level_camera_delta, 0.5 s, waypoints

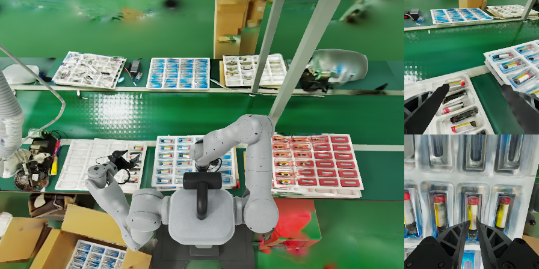R -15 1191 420, 0 100 0, 2 0 -100, 14. L -406 1132 504, 35 59 73, 92 -6 -39, 82. Camera 1280, -1 88 48, 100 2 0

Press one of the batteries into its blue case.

R500497499500500500515
